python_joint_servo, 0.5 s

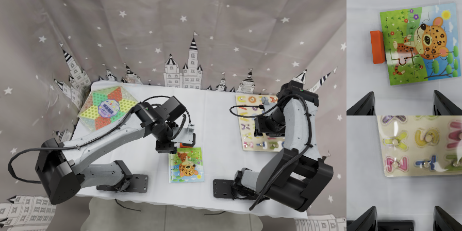R joints -21 75 62 -76 0 -22, 190 -305 135, 0 0 -100, 0 -100 0, 54. L joints -47 68 53 -60 14 42, 129 32 129, -1 -34 -94, -100 2 1, 55. Camera -120 20 827, 47 3 -88, 6 -100 0
right.servo_j([-0.375, 1.317, 1.076, -1.335, 0.005, -0.376])
right.gripper.move(0.054)
left.servo_j([-0.828, 1.191, 0.923, -1.054, 0.240, 0.733])
left.gripper.move(0.055)

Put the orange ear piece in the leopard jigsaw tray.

right.gripper.move(0.055)
left.servo_j([-0.818, 1.199, 0.923, -1.017, 0.263, 0.716])
